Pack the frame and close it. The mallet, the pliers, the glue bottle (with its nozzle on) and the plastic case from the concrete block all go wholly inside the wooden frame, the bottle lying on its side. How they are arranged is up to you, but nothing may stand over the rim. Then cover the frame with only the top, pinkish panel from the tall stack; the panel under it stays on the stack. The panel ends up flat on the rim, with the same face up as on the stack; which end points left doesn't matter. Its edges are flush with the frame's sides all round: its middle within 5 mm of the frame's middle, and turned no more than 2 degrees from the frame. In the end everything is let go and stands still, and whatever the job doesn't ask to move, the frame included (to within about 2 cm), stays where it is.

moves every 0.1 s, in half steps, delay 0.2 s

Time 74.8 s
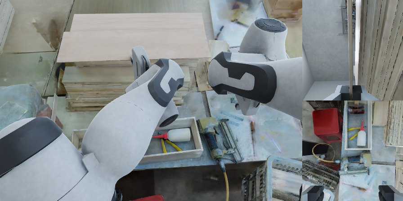C556 R569662361500600499487501599067e563554257 L483661403458501591500600499003e467589271

L493510433
L495516433502498500498
L495522433
L496522437500496500498
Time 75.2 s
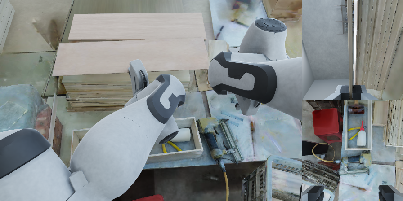C556 R569662361500600499487501599067e563554257 L482663390457501590500600499003e465584264

L498528440
L500532442
L499536446
L499538448502498500498
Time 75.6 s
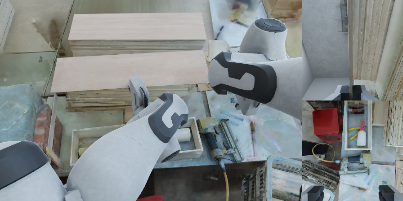C556 R569662361500600499487501599067e563554257 L482669377455502589500600498003e464583258

L503542450
L503544452
L503544450502498500498
L503544450
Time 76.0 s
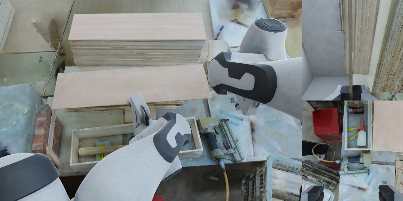C556 R569662361500600499487501599067e563554257 L483677366454502589500600498003e466585255

L505542454
L505544454
L505546454502498500498
L505544454
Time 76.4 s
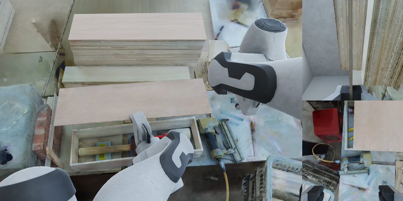C556 R569662361500600499487501599067e563554257 L484687356454502589500600498003e468589251

L504548458
L504552462502498500498
L501552466
L503556472
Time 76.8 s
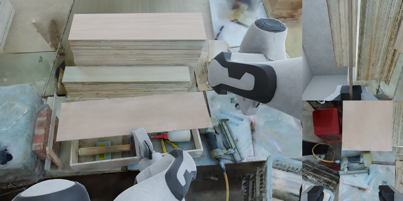C556 R569662361500600499487501599067e563554257 L485697346453503588500600497003e471595248

L502560476
L502560480
L501562486
L501564490
